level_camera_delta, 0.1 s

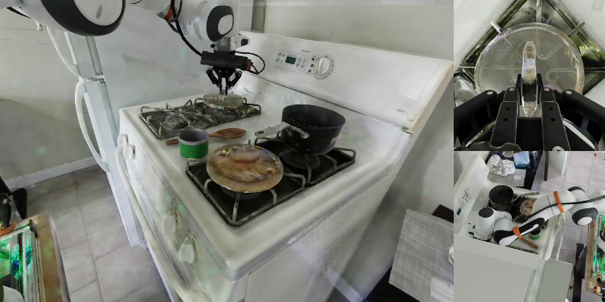R -1 271 870, 1 97 24, 98 3 -18, 20. Camera 354, 2 53 84, 100 -4 0

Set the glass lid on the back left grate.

R513501507501501497485
